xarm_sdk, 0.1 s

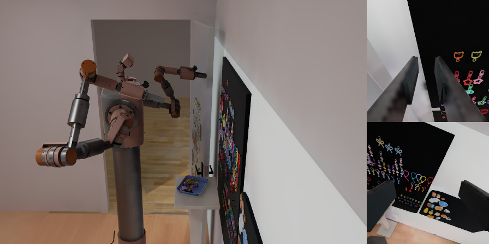R 173 -486 1821, 94 -1 -35, 9 -96 27, 78. L 510 300 1742, 98 -8 -16, -10 -99 -13, 20. Camera 102 -1767 2194, 12 93 -34, 99 -13 0
right.set_servo_cartesian([173.3, -486.3, 1821.4, 141.7, -63.8, 40.8])
right.set_gripper_position(850)
left.set_servo_cartesian([510.2, 299.6, 1742.2, -141.4, -77.9, -44.0])
left.set_gripper_position(219)

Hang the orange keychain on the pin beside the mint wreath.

right.set_servo_cartesian([173.2, -486.4, 1821.3, 141.6, -63.9, 40.9])
left.set_servo_cartesian([529.3, 255.9, 1701.3, -145.1, -84.7, -41.8])
left.set_gripper_position(213)
